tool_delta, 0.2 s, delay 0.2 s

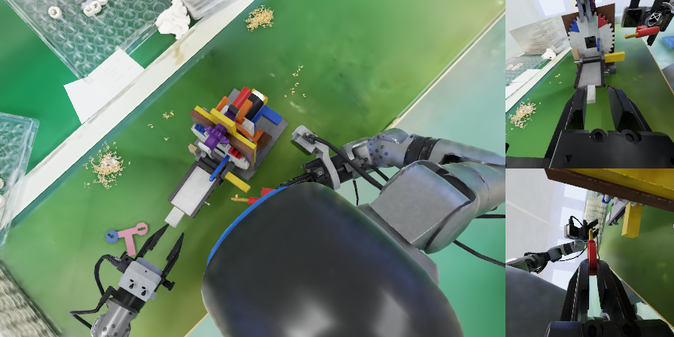R 38 650 78, -92 1 -39, -7 98 18, 8. L -136 671 16, 48 22 85, 84 17 -52, 25. Camera 765, 0 98 19, 100 0 0

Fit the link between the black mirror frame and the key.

R483505504495535516492 L470487473529484486501
